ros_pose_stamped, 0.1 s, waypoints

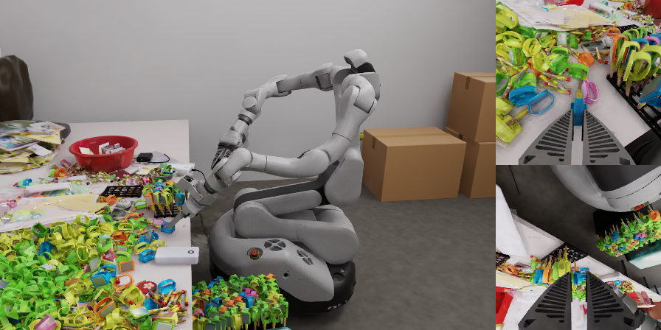R 300 46 154, 49 59 -64, -77 64 0, 26. L 468 326 33, 63 -27 -73, -39 -92 0, 16. Base. Camera 258 1865 829, -5 -94 -34, -100 5 0
right_pose: {position: {x: 0.3004, y: 0.0460, z: 0.1536}, orientation: {x: -0.385, y: 0.820, z: 0.179, w: 0.384}}
right_gripper: {position: 0.0260}
left_pose: {position: {x: 0.4678, y: 0.3259, z: 0.0328}, orientation: {x: 0.913, y: -0.183, z: 0.359, w: 0.074}}
left_gripper: {position: 0.0162}
base: {forward: 0.0000, left: 0.0000, turn_left: 0.000}

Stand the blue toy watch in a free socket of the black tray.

right_pose: {position: {x: 0.3005, y: 0.0458, z: 0.1529}, orientation: {x: -0.386, y: 0.820, z: 0.178, w: 0.382}}
left_pose: {position: {x: 0.4666, y: 0.3233, z: 0.0506}, orientation: {x: 0.912, y: -0.182, z: 0.359, w: 0.073}}
left_gripper: {position: 0.0123}
base: {forward: -0.0009, left: 0.0000, turn_left: 0.001}
